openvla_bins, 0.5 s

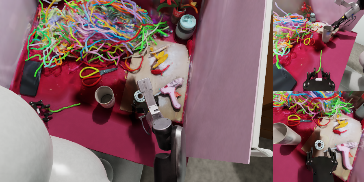R 31 38 910, -21 -37 90, 94 -33 8, 69. L -362 79 913, 68 -13 73, 42 87 -24, 26. Camera 934, 0 -26 -97

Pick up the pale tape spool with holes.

124 124 135 128 128 128 255 128 128 128 128 128 128 92
